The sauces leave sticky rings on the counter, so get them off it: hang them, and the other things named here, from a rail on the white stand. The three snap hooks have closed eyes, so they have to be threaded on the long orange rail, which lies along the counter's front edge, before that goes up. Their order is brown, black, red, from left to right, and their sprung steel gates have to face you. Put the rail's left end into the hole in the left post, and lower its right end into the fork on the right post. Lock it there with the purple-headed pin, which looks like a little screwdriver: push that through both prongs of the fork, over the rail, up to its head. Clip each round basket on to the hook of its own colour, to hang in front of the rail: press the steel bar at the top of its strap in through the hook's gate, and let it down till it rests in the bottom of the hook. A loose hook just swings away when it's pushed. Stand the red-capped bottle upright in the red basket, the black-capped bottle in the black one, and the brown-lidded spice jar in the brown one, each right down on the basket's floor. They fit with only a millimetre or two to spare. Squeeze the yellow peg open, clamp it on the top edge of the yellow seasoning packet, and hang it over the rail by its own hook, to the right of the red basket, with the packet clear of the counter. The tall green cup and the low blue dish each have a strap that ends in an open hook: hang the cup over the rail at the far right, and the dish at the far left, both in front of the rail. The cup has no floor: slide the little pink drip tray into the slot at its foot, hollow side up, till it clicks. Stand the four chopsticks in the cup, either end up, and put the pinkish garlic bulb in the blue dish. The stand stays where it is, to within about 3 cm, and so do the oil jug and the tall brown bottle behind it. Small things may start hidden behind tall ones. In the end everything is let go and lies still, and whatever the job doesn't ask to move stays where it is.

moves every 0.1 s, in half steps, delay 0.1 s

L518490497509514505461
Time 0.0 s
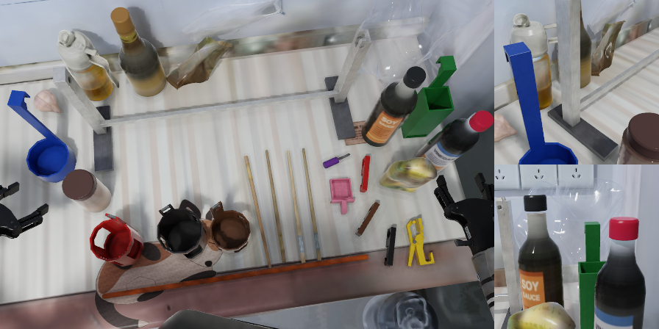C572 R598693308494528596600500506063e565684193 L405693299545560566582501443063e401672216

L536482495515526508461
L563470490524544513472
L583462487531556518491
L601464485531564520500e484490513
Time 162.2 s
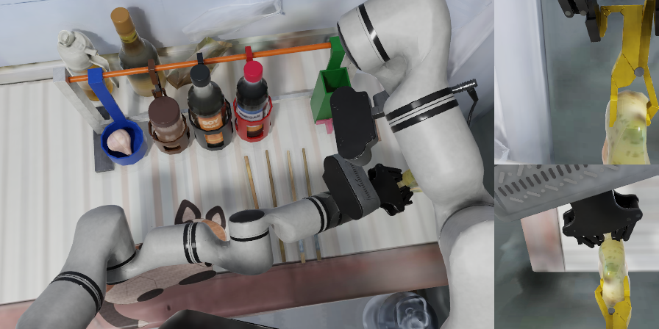C572 R578658307555584495493511599037e552599264 L575690305586536536537503407010e451668272

R500516498
R502516498498502500490
R502514498e496506503
R502516500
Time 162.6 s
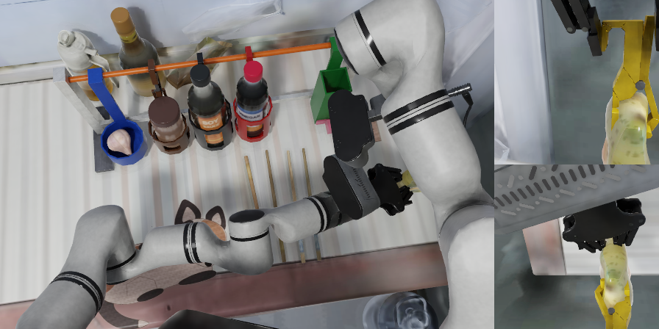C572 R578660307555583494494512599037e553600265 L575690305586537536538503407010e451668272

R500516500498502500490
R502514500
R502514498
R502516498500502500490
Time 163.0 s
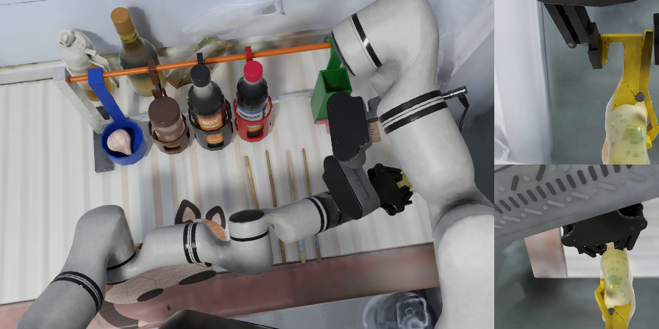C572 R578663307555583493494513599037e552601265 L575690305586537536538503407010e451668272

R502514498
R500510500
R500506500
hold
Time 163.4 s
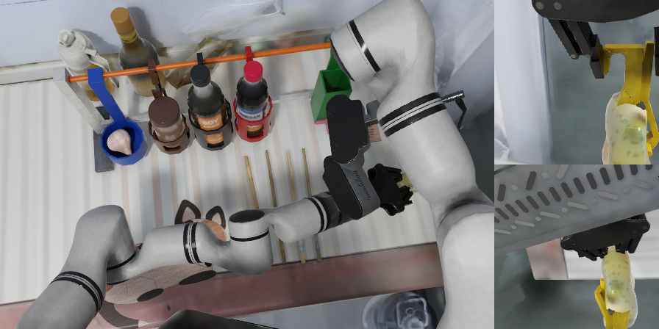C572 R579665307555583492495512599037e553602266 L575690305586536536538503407010e451668272

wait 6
R500500500500500500527
R500500500500500500527
R500500500500500500523
R500500500500500500506
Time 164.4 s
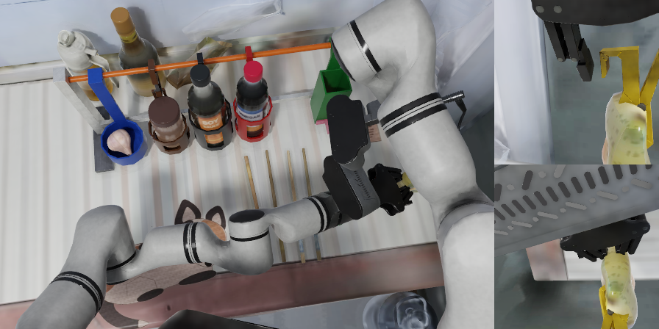C572 R579665307555583492495513599062e553602266 L575690305586536536538503407010e451668272

hold
hold
hold
R500474500
R500448500
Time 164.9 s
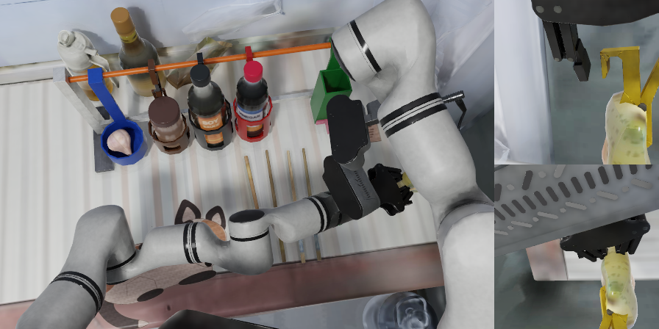C572 R579664307554584492495513599063e556600264 L575690305586536536538503407010e451668272

R509450493516510514474
R516470487533516529474
R536486482539526541483
R536498486541534542500
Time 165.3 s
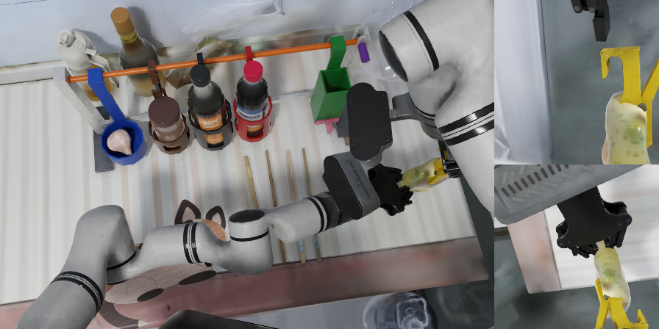C572 R580657305538592503505494600038e570593258 L575690305586536536538503407010e451668272

R526496496536548539500
R519488505530558538500
R504480524526564539500
R499474535524568537500
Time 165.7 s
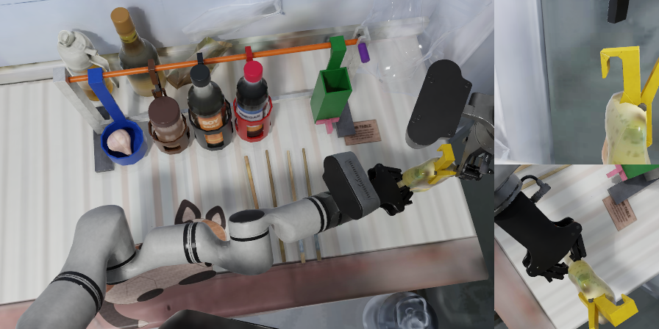C572 R583655307513598516554479582038e589591247 L575690305586536536538503407010e451668272

R489482532524568537500
R485492522525566535500
R490510487527564534500
R494520458531560534500e589512381
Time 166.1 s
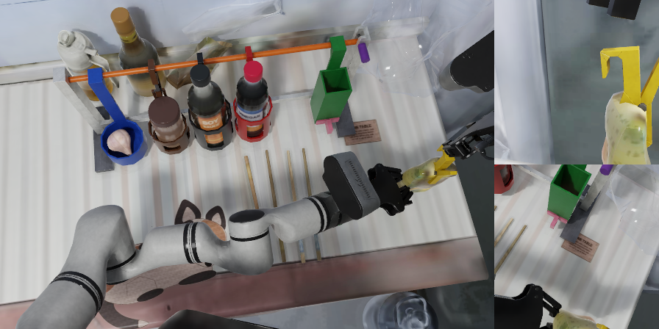C572 R578655309498594533590487542038e598590232 L575690305586536536538503407010e451668272

R510530422531552530500e580498330
R522534408532542525500
R524524432518526513500
R525516452511520506500
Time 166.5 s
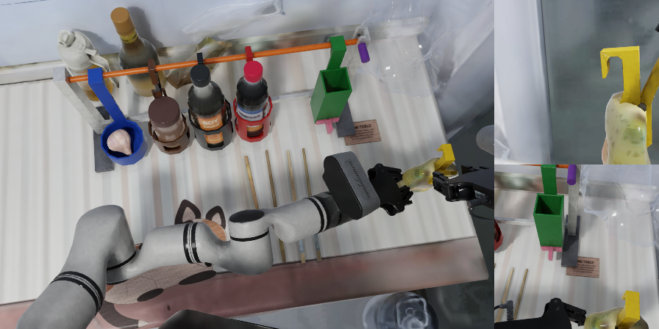C572 R579660295494587549598496519038e604586208 L575690305586536536538503407010e451668272

R512510458516514510500
R515510465507512505500
R523502489500514500500
R504498501
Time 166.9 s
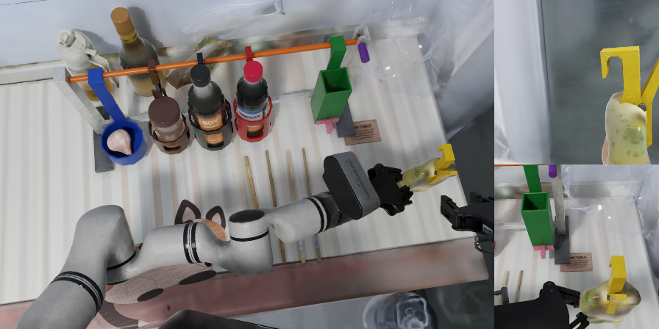C572 R580661290494583555599499512038e595576195 L575690305586536536538503407010e451668272

hold
hold
hold
R497506523500506500500
R493512546500512500500
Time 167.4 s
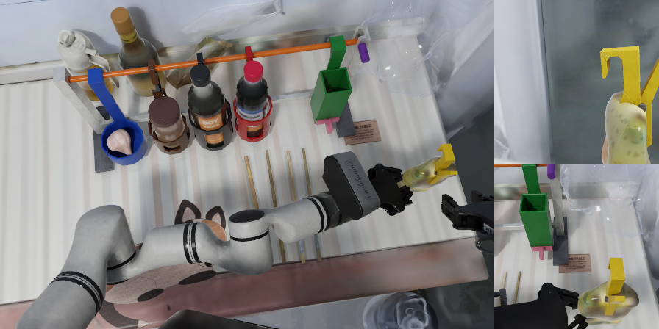C572 R581662293497584554600499507038e600581199 L575690305586536536538503407010e451668272

R487522563508504501500
R484530565516498502500
R489536548510498502500
R491536534
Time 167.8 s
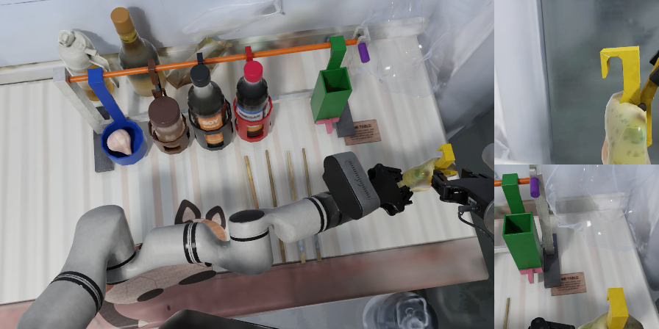C572 R580668303497580560600500505038e608591207 L575690305586536536538503407010e451668272

R493520519500498500463
R495506507500498500463
R498498502502500500476
R500500502500500500488
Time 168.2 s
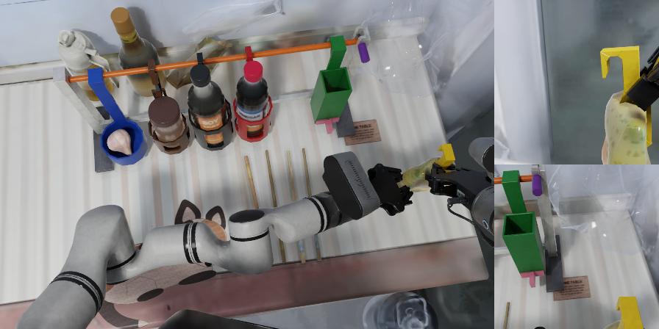C572 R579670305497580560600500505014e610595211 L575690305586536536538503407010e451668272

R500498502500500500488
R500498500500500500488
hold
hold
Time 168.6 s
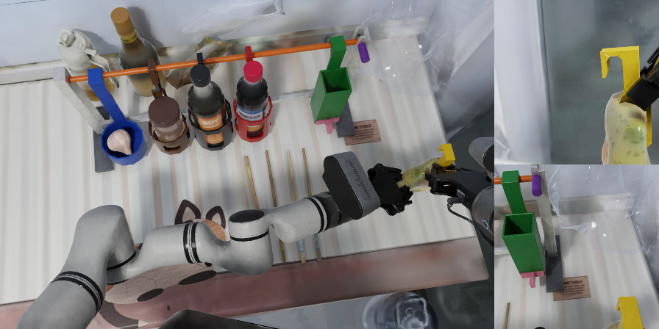C572 R579670305497580560600500506014e610595211 L575690305586536536537503407010e451668272

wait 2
L500500500500500500530
L500500500500500502531
L500502500500500502524
L500502500500500500507
hold
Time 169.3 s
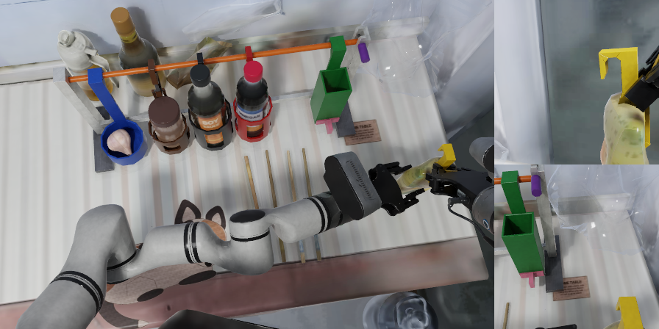C572 R579670305497580560600500505014e610595211 L576690305586536536537503407039e451668272

hold
hold
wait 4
L478492491
L457482482
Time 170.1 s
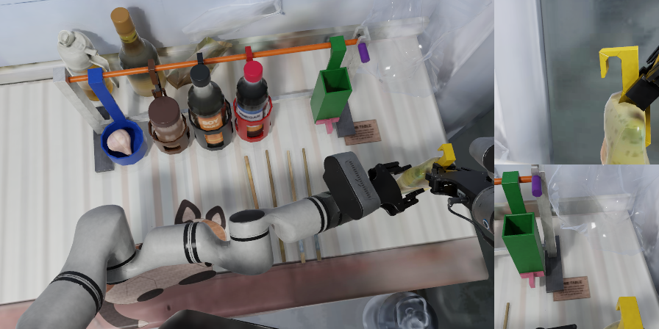C572 R579670305497580560600500506014e610595211 L574689304586536535537503407039e448668272

L425472483497498505500
L399468485495498509500
R478498515 L385466505485496520500e427426568
R458494531500498498490 L379470528476492532500e439380590
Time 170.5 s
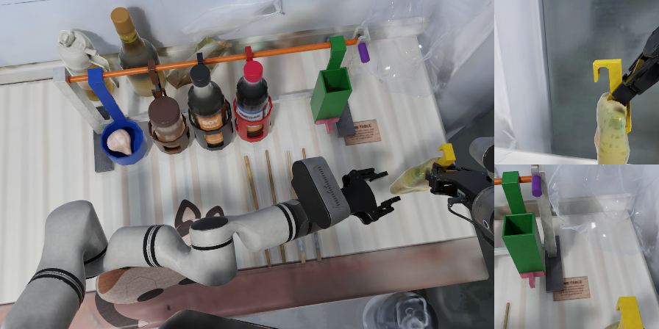C572 R579670305497580559600500504014e609596215 L556684300583545533538498407039e438662277

R429490551500492498490 L379462541481486537500
R418492559498492500490 L380466534482478539500
R406496561498492502490 L381468526487470536500
R406500559496494501490 L380466522493464533500
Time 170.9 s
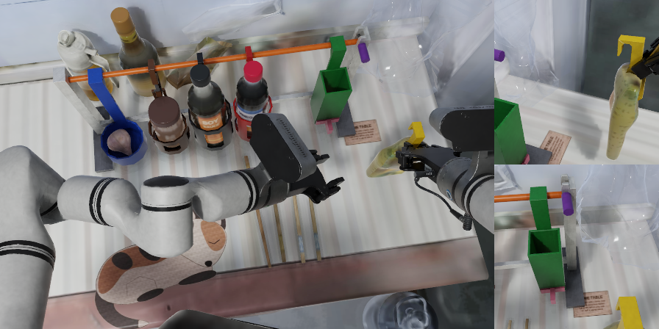C572 R564669317495581559600500508014e606600231 L531677308563569537553497415039e432641290

R405504557496492501490 L378468520499464531500
R403504557498492502490 L376464523503464530500
R407506554498492502490 L382466522506464527500
R407504554499492504490 L390466521510464525500
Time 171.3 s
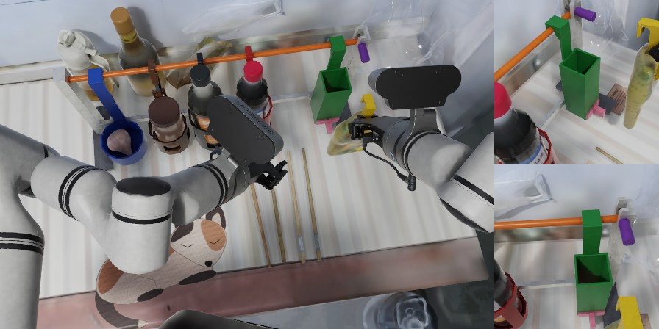C572 R546669329492582557599501512014e594604249 L506671312535580550573510433039e433626293

R405498553497492505490 L417474515509472519500
R406494551495492505490e422520558 L441482511508480511500e495446497
R422504560498496498490e409522556 L470492504503490506500e487454496
R442520569499502492490 L490494501
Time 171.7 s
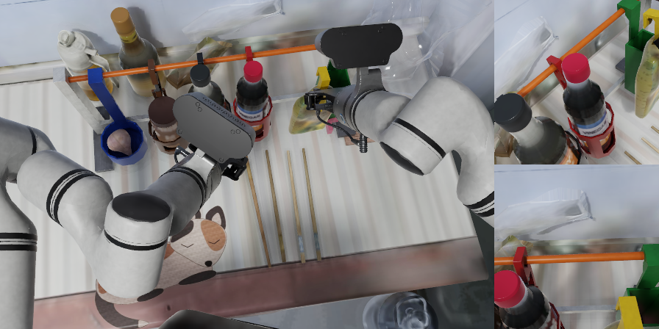C572 R529669343489582556599503515014e577607261 L493668314519580557581520445039e434616293

R465518562499502492490 L502496500
R476508552
R490504528 Le493484497
R493506507 Le493484497
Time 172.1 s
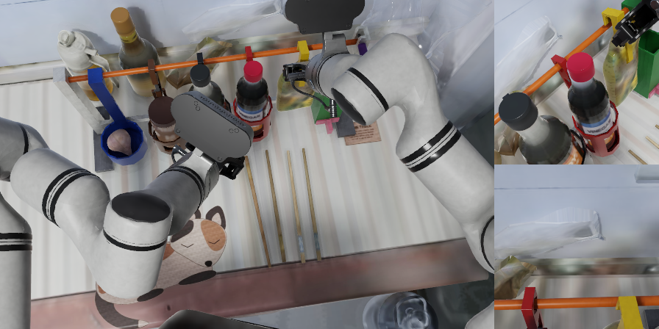C572 R525670352492583556599500514014e567609266 L493668314519580557581520445039e433614293

R496504499 L500496500
hold
hold
hold
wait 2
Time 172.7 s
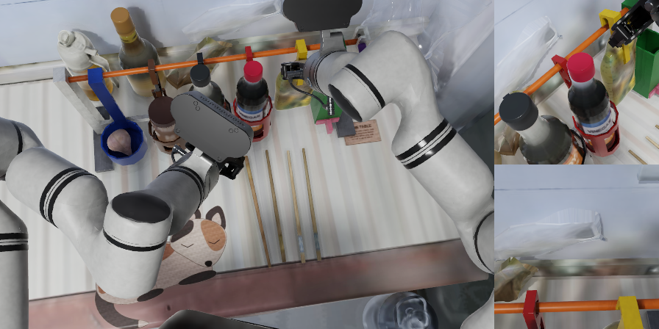C572 R525670352491583556599500515014e566609266 L493668314519580557581520445039e433613292

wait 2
R499502504
R498504510
R496504515
R496504513498498500490
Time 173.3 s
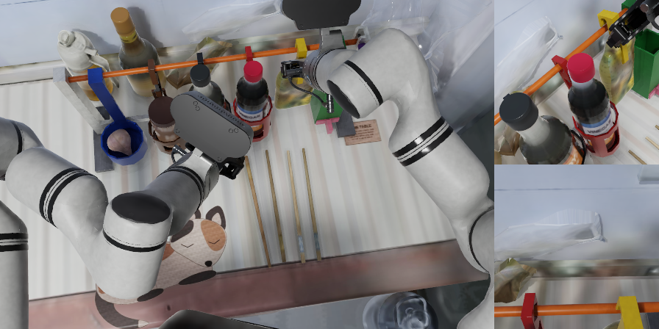C572 R525671354492583555599500515014e564610267 L493668314519580557581520445039e433613292

R494506511
R494508511
R493506507
R495508505
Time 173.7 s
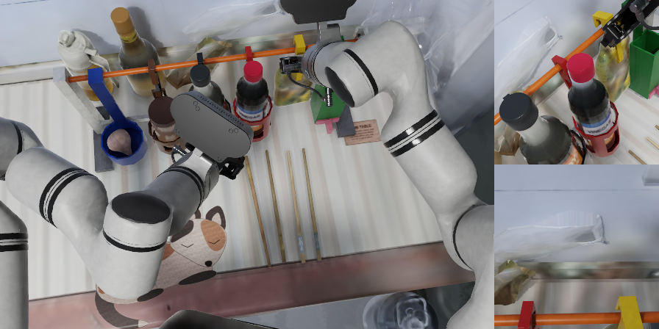C572 R525672356492583554599500515014e561611267 L493668314519580557581520445039e433613292

R496512503
R498510502
R504512499
R504514499
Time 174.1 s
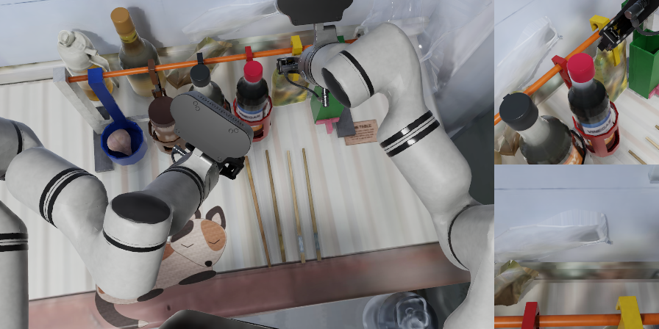C572 R523674356491583555599501516014e561612268 L493668314519580557581520445039e433613292

R504512499
R504512499
R502516498
R504514499
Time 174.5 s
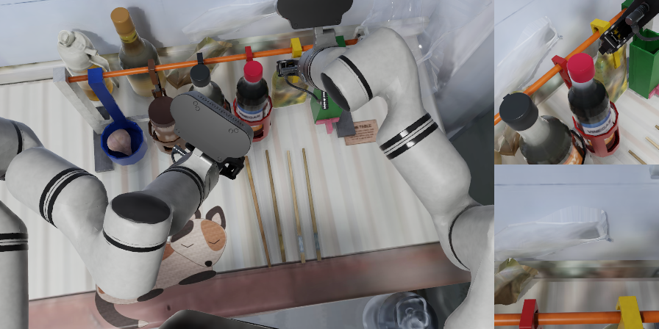C572 R524676356491583555599501516014e561612268 L493668314519580557581520445039e433613292

R504508499
R504504501
R504504499
R504502499
R504502499
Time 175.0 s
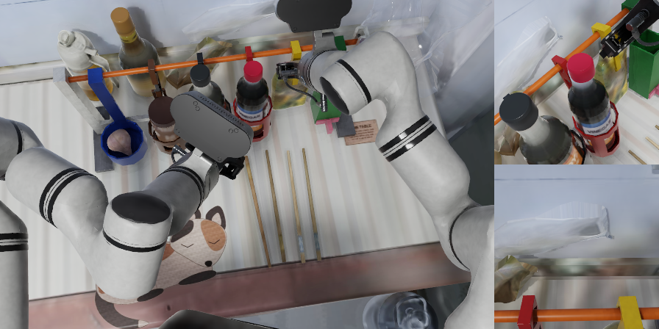C572 R523677355491583555599501516014e562613268 L493668314519580557581520445039e433613292

R504502501
R504502501
R504500501
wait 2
R502502500500502500520 L486498512499508492500
R502502500500502500520 L472498527498514486500
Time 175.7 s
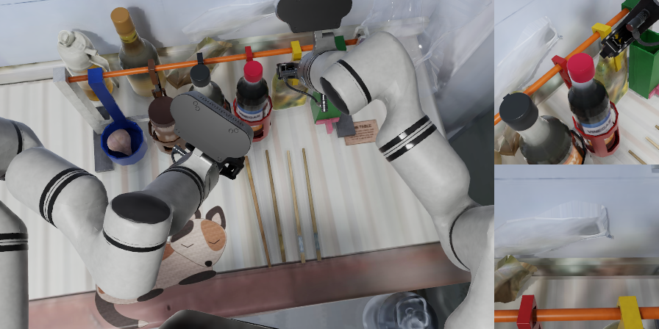C572 R524677356491583555599501515016e562613268 L493667315523579556579518442039e425615290

R502500500500500500516 L438506544499518478500
L425512550499524470500
R504480487 L410524536505520465500
R504460473 L416528519510520458500
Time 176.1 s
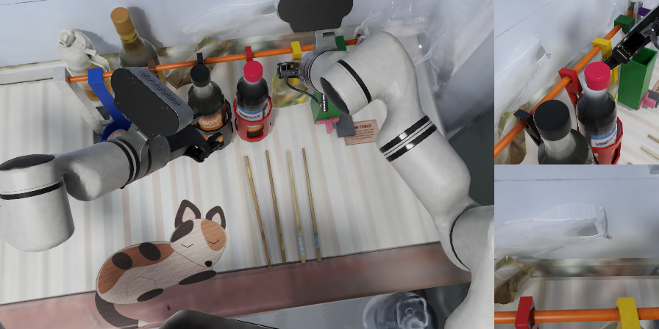C572 R524676355491583555599501515032e564612267 L482668323547572552569506428039e397629273

R511460442496500501523 L421532486516518457500e399634275
R516472417490502500523 L423530469521512452500e451634255
R521530412483502496515 L434528439527502453500e511630235
R520578420479502497500 L442522422529494453500e574616238
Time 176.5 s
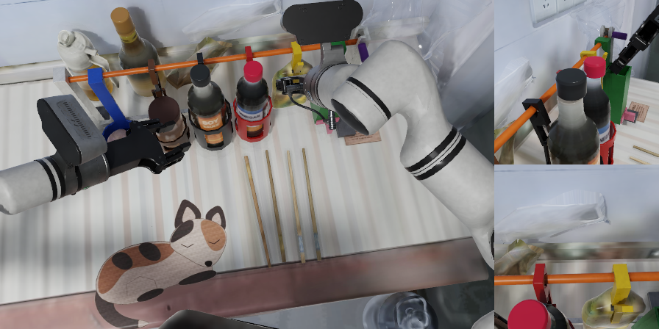C572 R526674339492587548599501515054e571610265 L470673314573543554558503419039e390654228

R519602410471502496500 L460514409528488459500e628590264
R519596408467504495500e511548504 L474504405529484461500e668560301
R514592403463504494500e495550509 L484500423518484471500
R513594399457504494500 L488498447509486478500
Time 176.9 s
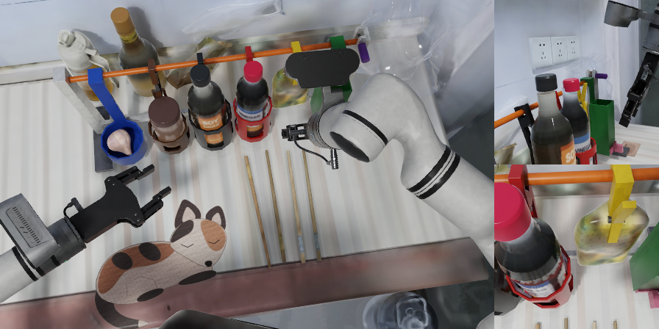C572 R529691323496595530599501512054e573616265 L466674298575518564564505423039e407666196

R510588403457504494500 L492500475505492491500
R510586407459504494500 L495502493
R505566428471502496500
R506548446479502497500
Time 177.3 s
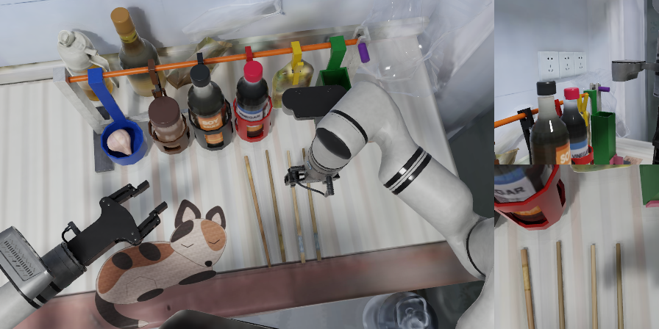C572 R531707306499600505600500510054e570623267 L465674295573513566567504426039e416666188

R504524473490500500500
R502510488 Le493494497
R501502496 Le493494497
hold
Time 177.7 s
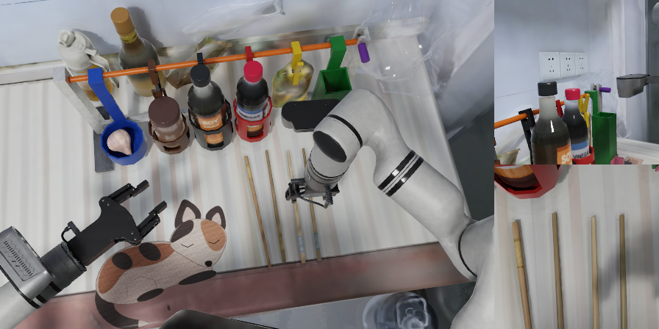C572 R531710303500600501600500510054e569625267 L465674295573513567567503426039e416665188

hold
hold
hold
R498520514
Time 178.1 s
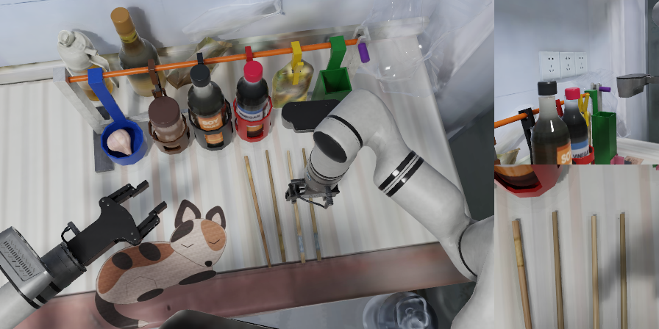C572 R531710303500600500600500510054e568626267 L465674295573513567567504426039e416665188

R494540529
R491550534
R487550532498498500500
R491546520
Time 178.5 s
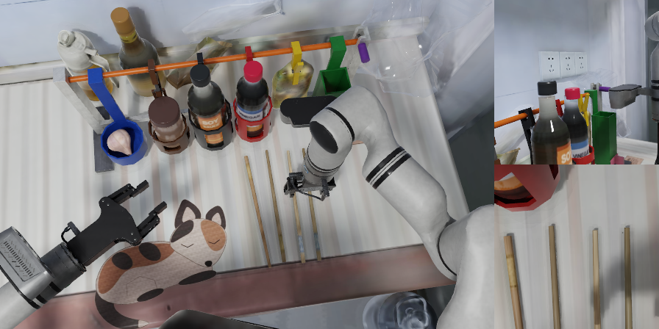C572 R531719309499600499600501510054e564629267 L465674295573514567567504426039e416665188

R492544503
R496528499
R502518500
R500508502502500498494
